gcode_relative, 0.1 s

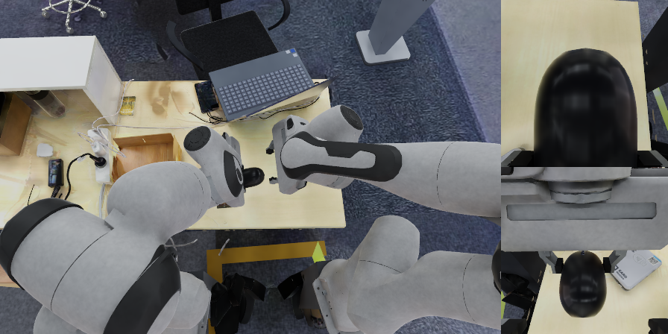R 315 -49 225, 0 58 -82, 100 0 0, 78. L 311 39 152, 0 -33 -95, -100 -1 0, 59. Camera -45 35 1057, 40 -3 -92, -8 -100 0

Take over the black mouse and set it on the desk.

T2 G91 G1 X-0.1 Y0.0 Z-0.3 A0.0 B0.0 C0.0 S54.3
